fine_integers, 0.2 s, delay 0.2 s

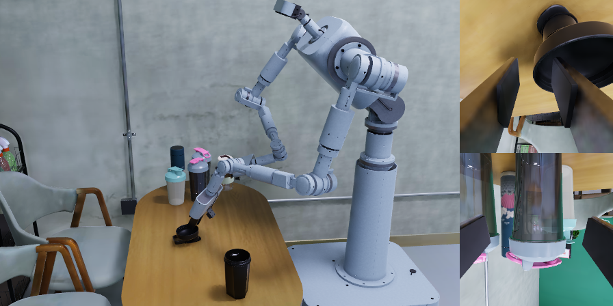R 420 -277 139, 90 -27 -34, 29 96 1, 88. L 538 41 61, 36 -31 -88, 52 85 -8, 32. Camera 590 1770 985, -10 -93 -34, -99 11 0
41958,-27672,13885,2892,18962,-1911,8800,53798,4105,6087,7057,25919,-2898,3155

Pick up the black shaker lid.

41958,-27672,13885,2892,18962,-1911,8800,54262,3772,5064,7087,25914,-2870,0
